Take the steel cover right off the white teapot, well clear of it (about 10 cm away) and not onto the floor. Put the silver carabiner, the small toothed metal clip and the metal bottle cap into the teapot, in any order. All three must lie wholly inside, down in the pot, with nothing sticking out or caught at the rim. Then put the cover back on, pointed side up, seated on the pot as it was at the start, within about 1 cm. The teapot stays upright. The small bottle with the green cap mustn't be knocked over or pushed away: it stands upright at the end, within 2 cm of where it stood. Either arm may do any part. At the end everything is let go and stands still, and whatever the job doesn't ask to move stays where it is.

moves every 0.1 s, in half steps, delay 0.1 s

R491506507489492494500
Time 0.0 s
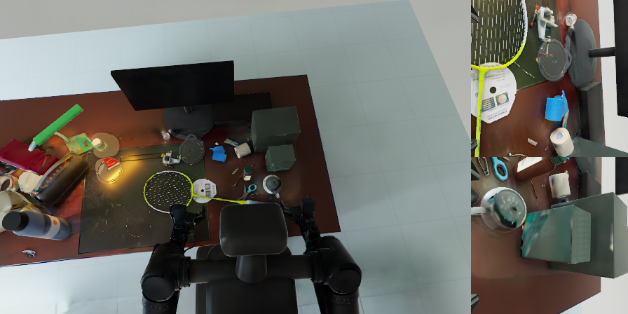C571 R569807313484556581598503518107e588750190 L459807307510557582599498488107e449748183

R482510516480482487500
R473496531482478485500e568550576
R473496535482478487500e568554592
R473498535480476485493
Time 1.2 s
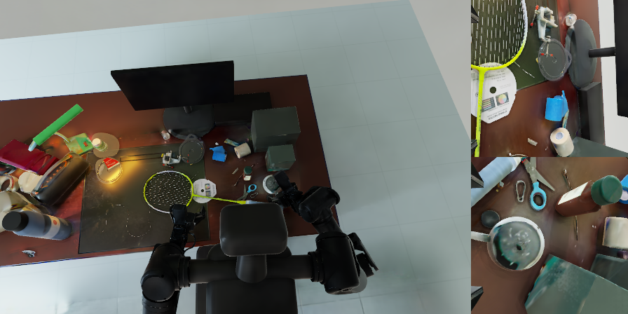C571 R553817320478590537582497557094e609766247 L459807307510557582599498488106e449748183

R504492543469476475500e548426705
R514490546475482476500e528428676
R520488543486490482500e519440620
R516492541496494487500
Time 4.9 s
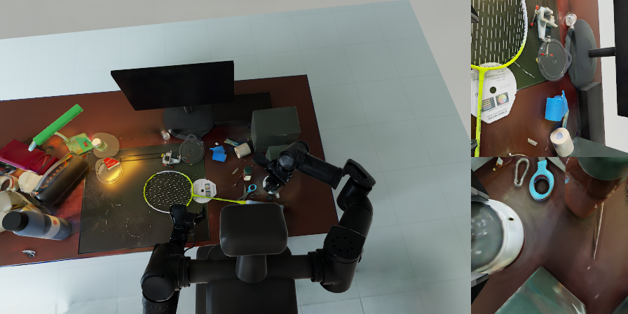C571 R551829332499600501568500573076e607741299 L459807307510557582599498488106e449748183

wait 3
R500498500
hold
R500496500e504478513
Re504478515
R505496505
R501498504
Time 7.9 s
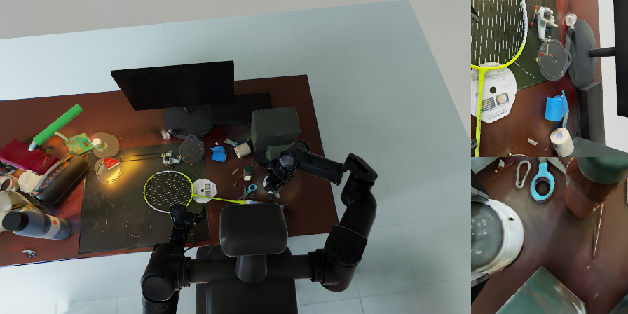C571 R551827332499600501568500573076e608736302 L459807307510557582599498488106e449748183

Re499488508
hold
hold
hold
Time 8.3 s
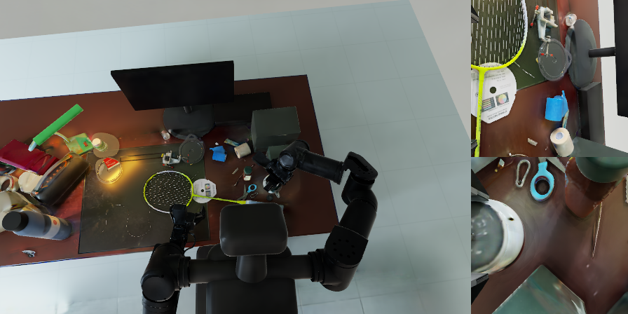C571 R551827332500600501568500573076e608734303 L459807307510557582599498488106e449748183

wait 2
R500498498
hold
R500498500
hold
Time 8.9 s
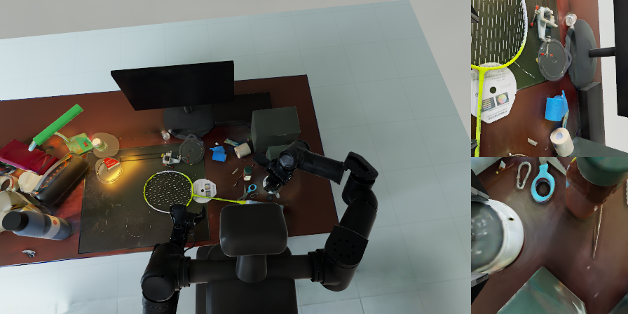C571 R551827332499600500568500573076e608734303 L459807307510557582599498488106e449748183

Re499490506
Re499490506
hold
hold
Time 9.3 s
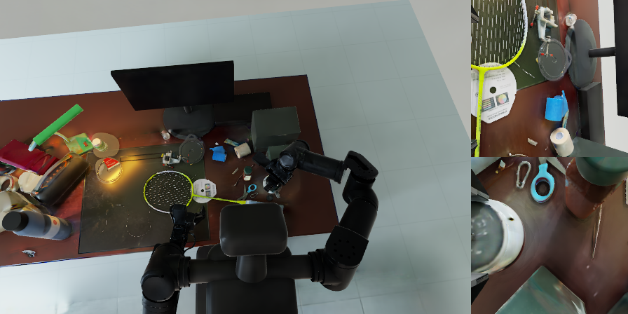C571 R551827332500600501568500573076e608733304 L459807307510557582599498488106e449748183

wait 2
R500500500
R500498500
R500496500
hold
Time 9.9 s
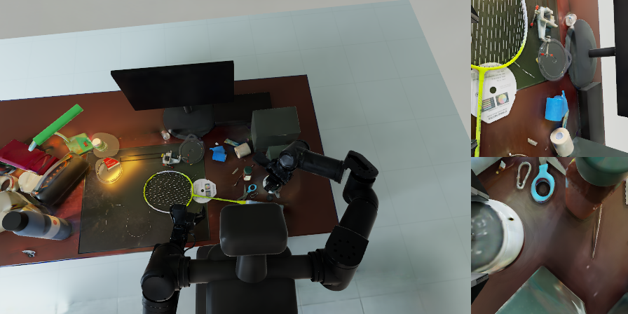C571 R551826332499600500568500573076e608733304 L459807307510557582599498488106e449748183

hold
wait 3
R500498500
hold
R500498502
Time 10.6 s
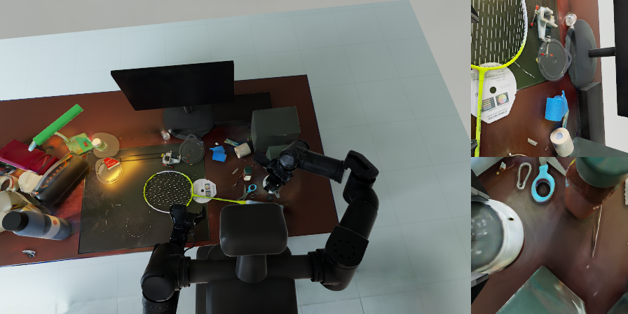C571 R551826332499600501568500573076e608733304 L459807307510557582599498488106e449748183

R500496502
R500498500
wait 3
R500498500
hold
R500496500
hold
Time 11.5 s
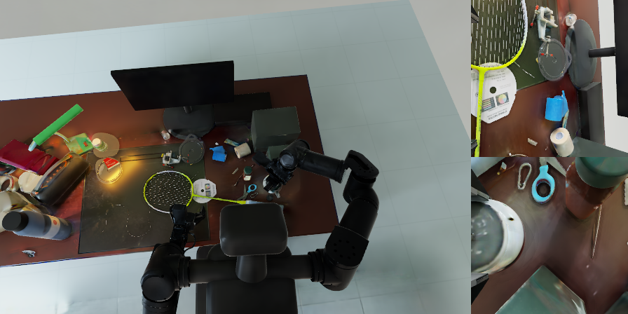C571 R551825332500600500568500573076e608732304 L459807307510557582599498488106e449748183

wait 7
R500498500
hold
R500496500
hold
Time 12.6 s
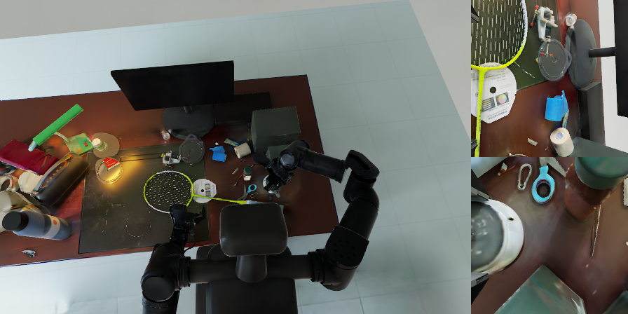C571 R551825332499600501568500573076e609732304 L459807307510557582599498488106e449748183

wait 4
R500498500
hold
R500498500
hold
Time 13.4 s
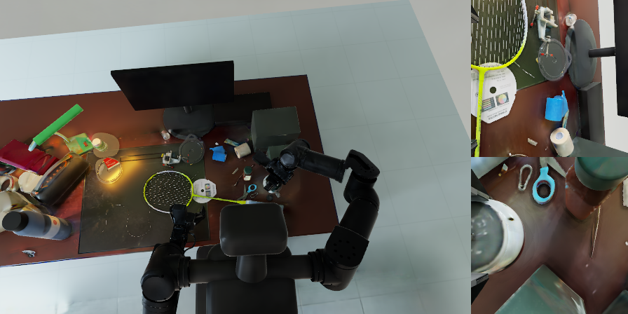C571 R551824332499600501568500573076e609732304 L459807307510557582599498488106e449748183

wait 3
R500498500
R500496500
hold
R500498500
hold
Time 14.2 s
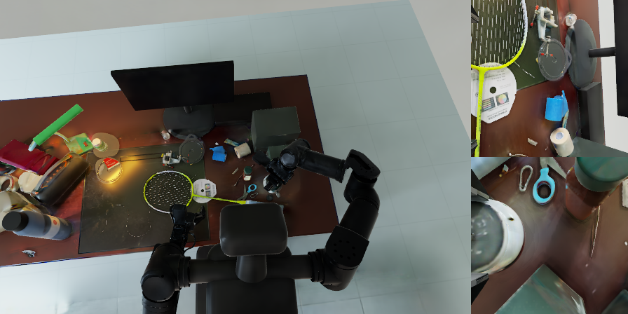C571 R551824332499600501568500573076e609732304 L459807307510557582599498488106e449748183

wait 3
R500498500
hold
R500498502
R500496500
hold
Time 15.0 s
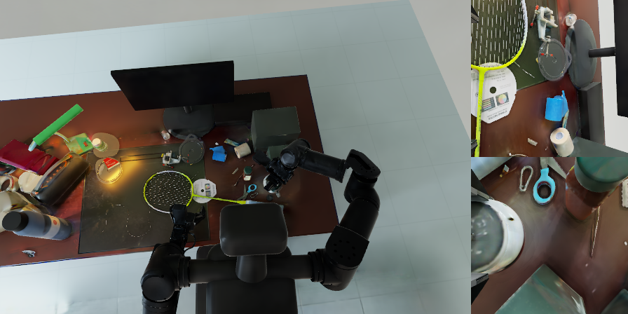C571 R551823332500600501568500573076e609732304 L459807307510557582599498488106e449748183

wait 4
R500498500
hold
R500496500
R500498500
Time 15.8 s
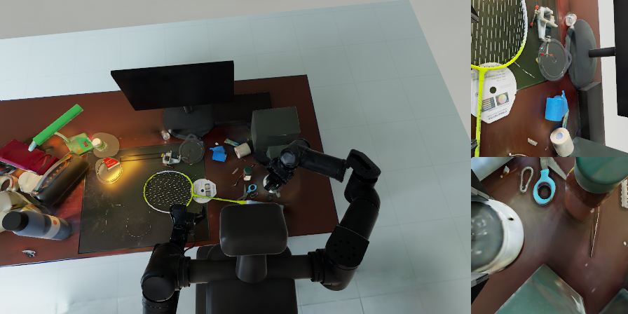C571 R551823332499600501568500573076e609731304 L459807307510557582599498488106e449748183

Re499490506
Re499492506
hold
hold
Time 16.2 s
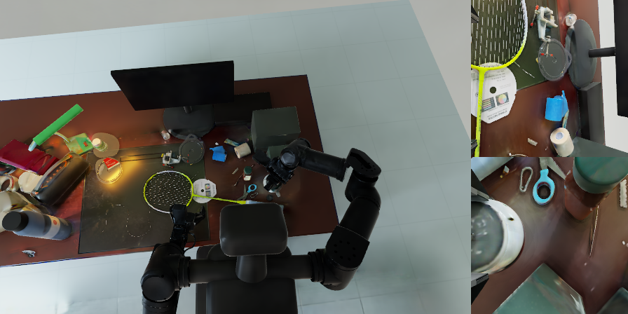C571 R551822332500600501568500573076e609730304 L459807307510557582599498488106e449748183

hold
hold
R500500500
R500496500
R500496500
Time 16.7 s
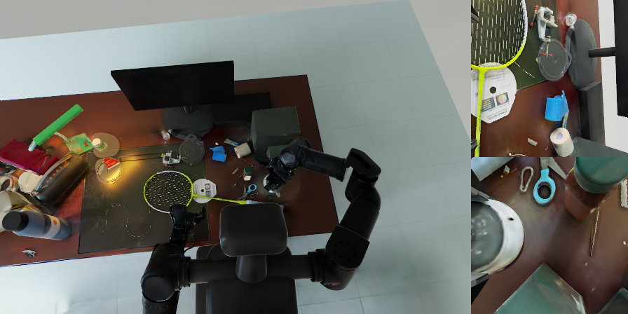C571 R551822332500600501568500573076e609730304 L459807307510557582599498488106e449748183

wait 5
R500498500
R500496500
hold
hold
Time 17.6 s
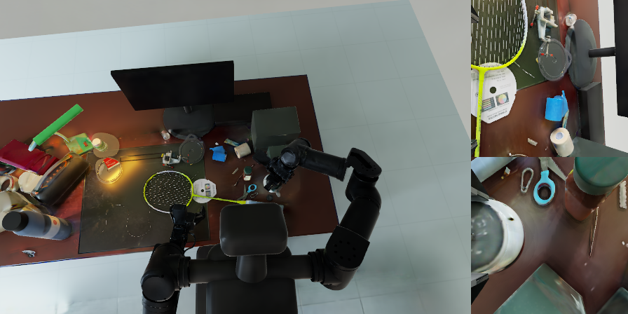C571 R551822332499600501568500573076e609730305 L459807307510557582599498488106e449748183

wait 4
R500498500
R500496500
hold
R500496502
hold
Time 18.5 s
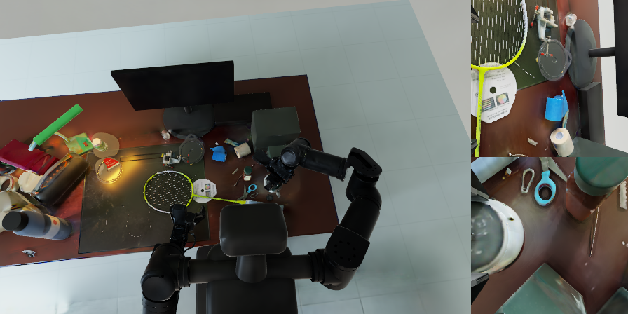C571 R551821332500600500568500573076e610730305 L459807307510557582599498488106e449748183

hold
hold
hold
hold
R500498500
hold
R500498500
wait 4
R500498500
R500496500
hold
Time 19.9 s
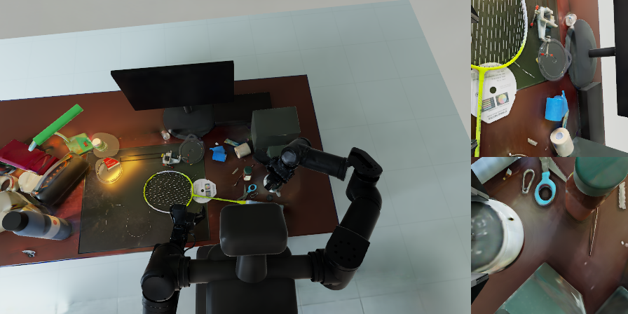C571 R551820332499600500568500573076e610729305 L459807307510557582599498488106e449748183

hold
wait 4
R500498500
R500496500
hold
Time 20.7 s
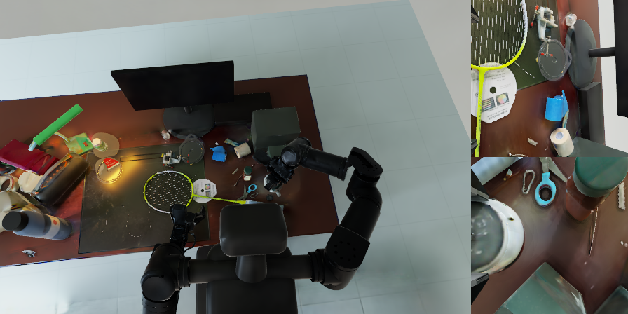C571 R551820332499600500568500573076e610729305 L459807307510557582599498488106e449748183

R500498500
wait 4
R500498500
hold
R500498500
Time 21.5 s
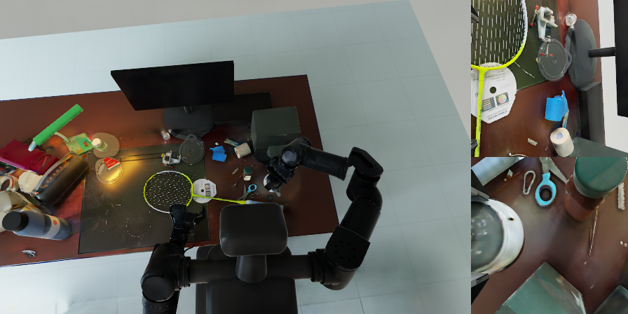C571 R551819332499600501568500573076e610729305 L459807307510557582599498488106e449748183

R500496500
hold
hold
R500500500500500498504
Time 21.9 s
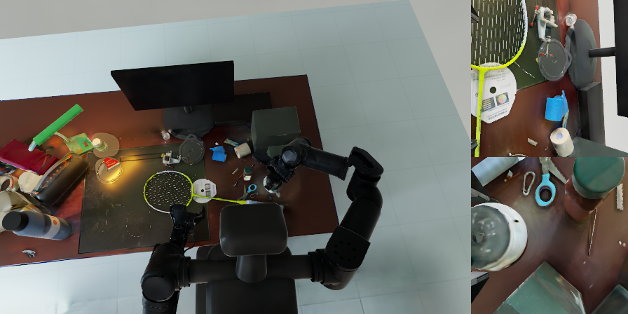C571 R551819332499600501568500573071e610728305 L459807307510557582599498488106e449748183

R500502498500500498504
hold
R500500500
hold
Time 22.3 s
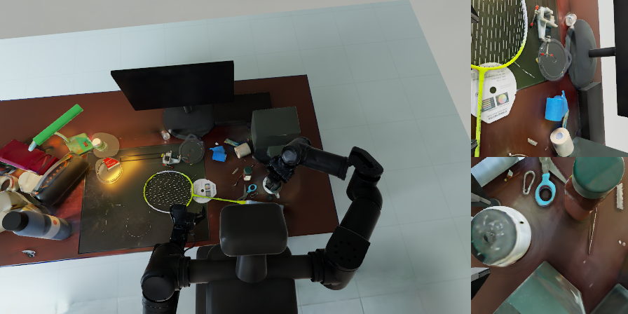C571 R551818332500600501568499573066e610728305 L459807307510557582599498488106e449748183

hold
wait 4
R502514498500500500516
R502528498500500500516
R501524496498500502511
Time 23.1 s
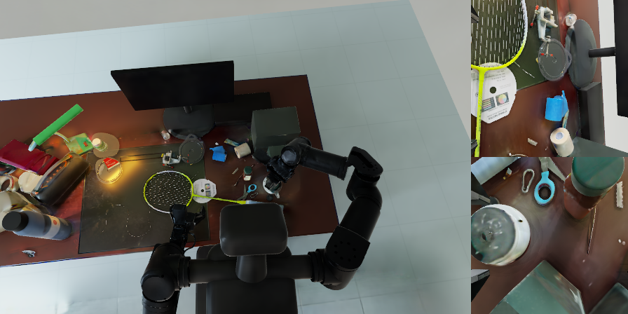C571 R551820333500600501568499573074e610729305 L459807307510557582599498488106e449748183

R499520494498500502510
R500518498500502500508
R499520496500500500505
R500518498
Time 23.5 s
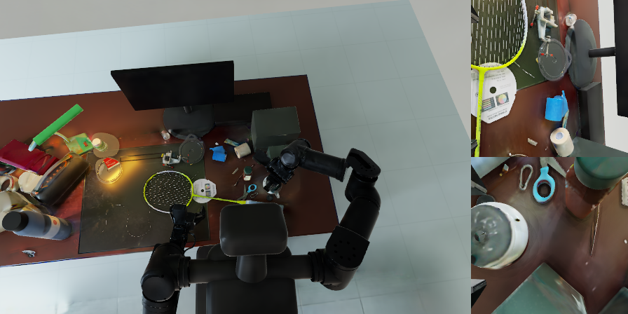C571 R552824332500600501568500573087e609731304 L459807307510557582599498488106e449748183

R499512496
R498512498
R500514498
R500514498e495498503
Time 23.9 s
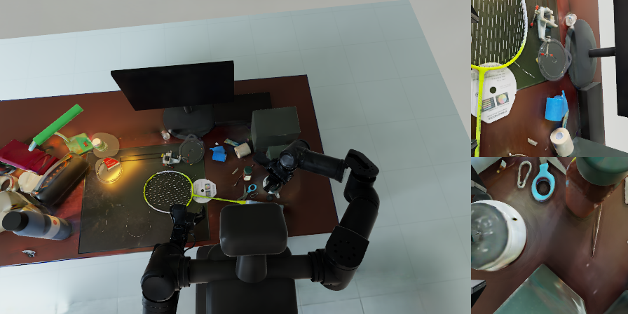C571 R552826332500600501568499573088e608731304 L459807307510557582599498488106e449748183

R498510498e495496503
hold
hold
hold
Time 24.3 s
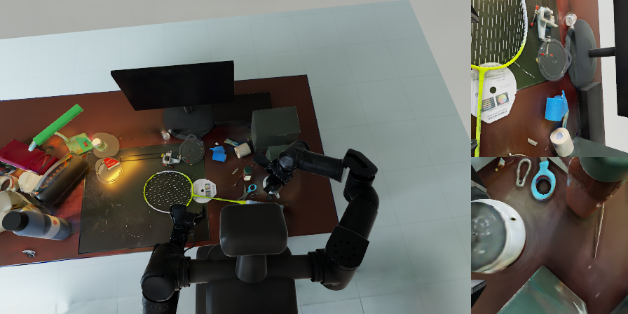C571 R552828332500600501568500573088e608731305 L459807307510557582599498488106e449748183

hold
R500500500500502500494
R500500500500502500494
R502502500500500500488
R502502500500500500488
R500500500500500500488
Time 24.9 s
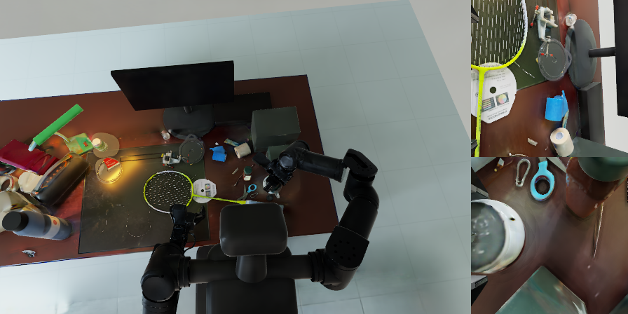C571 R551828332500600501568500573078e608731305 L459807307510557582599498488106e449748183

R500500498498500500489
R500500500500500500491
R500500500500500500494
R500500498500500500494
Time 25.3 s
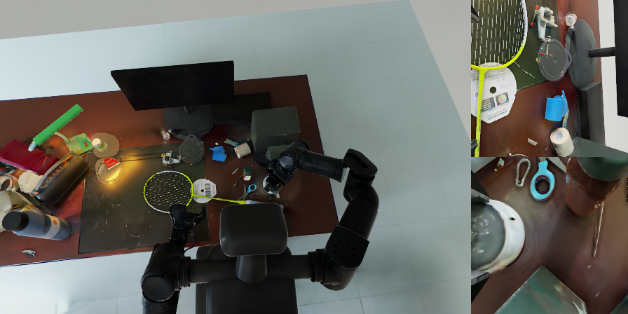C571 R551828332500600500568500573073e608731305 L459807307510557582599498488106e449748183

R500500500500500500504
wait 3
R500498500
R500494500
R500484500
R500474502
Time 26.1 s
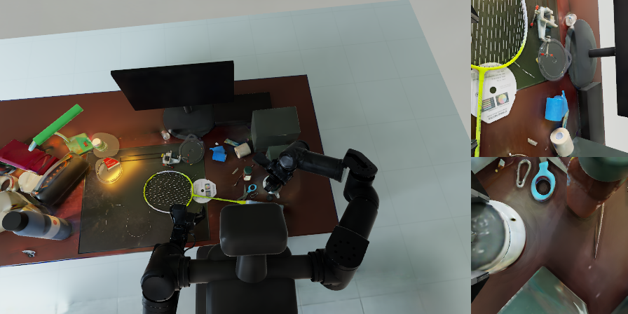C571 R552827332500600500569500573073e608731305 L459807307510557582599498488106e449748183

R499480504
R499490506
R500496502
hold
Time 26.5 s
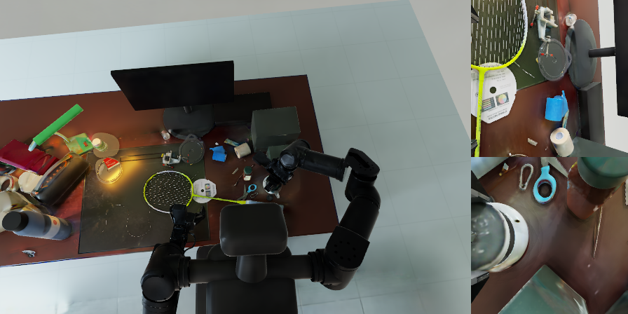C571 R552825332500600500568500573073e609730305 L459807307510557582599498488106e449748183

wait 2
R512480502500502500500
R522464501500504500500
R548474503502510500500
R566490501502514500500
R571500496500516500500
